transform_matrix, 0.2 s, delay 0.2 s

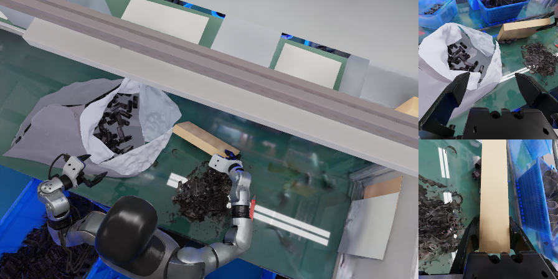R 388 -103 109, 49 53 -69, 85 -13 51, 32. L 159 281 221, 77 -29 -57, -36 -93 -1, 82. Camera 113 -166 1181, 28 13 -95, 39 -92 -1
right matrix: -0.179 0.852 0.492 0.388 0.839 -0.130 0.529 -0.103 0.515 0.507 -0.692 0.109; gripper: 0.032
left matrix: 0.528 -0.358 0.770 0.159 -0.214 -0.933 -0.288 0.281 0.822 -0.013 -0.570 0.221; gripper: 0.082

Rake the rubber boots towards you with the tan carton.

right matrix: -0.302 0.887 0.350 0.365 0.782 0.021 0.623 -0.105 0.545 0.462 -0.700 0.115; gripper: 0.000
left matrix: 0.528 -0.358 0.770 0.159 -0.215 -0.933 -0.287 0.281 0.822 -0.013 -0.570 0.221
